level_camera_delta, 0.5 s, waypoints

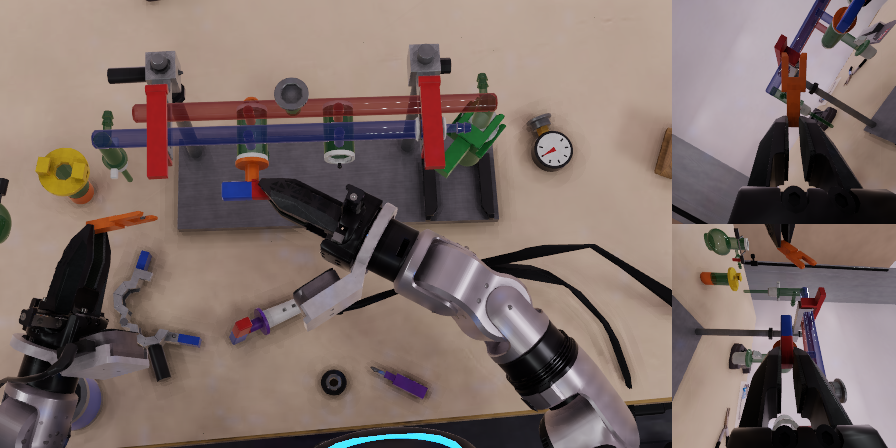R -55 743 249, -89 -1 46, 0 -100 -2, 11. L -208 748 206, 29 -21 93, 50 86 4, 11. Camera 927, 0 96 28, 100 0 0

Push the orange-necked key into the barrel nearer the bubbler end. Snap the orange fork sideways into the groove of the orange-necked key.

R500499503499501500489 L565534568498499501489
